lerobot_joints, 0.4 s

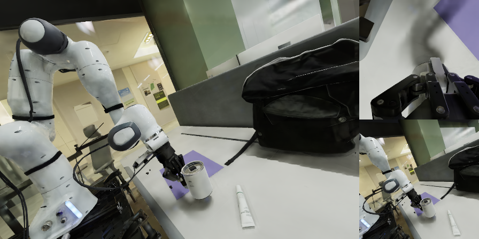R joints -3 27 -23 -155 -6 191 40, 367 -226 91, 11 -23 -97, 84 53 -3, 14. Camera 191 -698 419, 47 86 -19, 77 -51 -38
{"j1.pos": -3.1, "j2.pos": 27.2, "j3.pos": -23.2, "j4.pos": -155.1, "j5.pos": -6.1, "j6.pos": 191.1, "j7.pos": 39.7, "grip.pos": 16}

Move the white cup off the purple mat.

{"j1.pos": -21.0, "j2.pos": 27.0, "j3.pos": -18.4, "j4.pos": -153.9, "j5.pos": -14.9, "j6.pos": 193.6, "j7.pos": 34.5, "grip.pos": 0}
